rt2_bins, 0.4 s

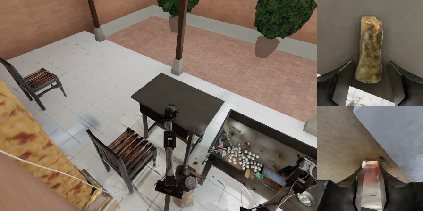R 398 -527 14, 3 6 -100, -61 79 3, 26. L 687 476 48, 92 -2 -40, -3 -100 0, 61. Camera -433 259 1379, 66 21 -72, 30 -95 0

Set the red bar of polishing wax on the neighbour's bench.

0 138 159 157 121 117 158 255 104 111 153 132 131 109 75
